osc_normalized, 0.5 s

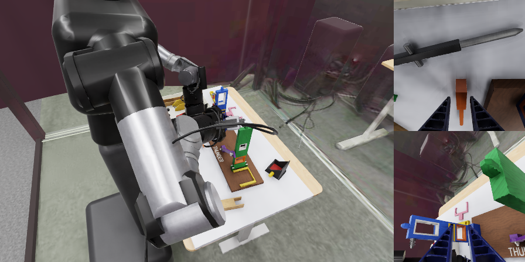R 324 -80 232, 84 38 -39, -7 -64 -77, 21. L 273 92 19, -3 -34 -94, 100 -9 0, 27. Camera -19 -605 821, 26 64 -72, 92 -38 0

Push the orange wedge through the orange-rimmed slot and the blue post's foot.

[0.000, 0.000, 0.000, 0.000, 0.000, 0.000, 0.60, -0.008, -0.006, -0.017, 0.000, 0.000, 0.000, 0.55]
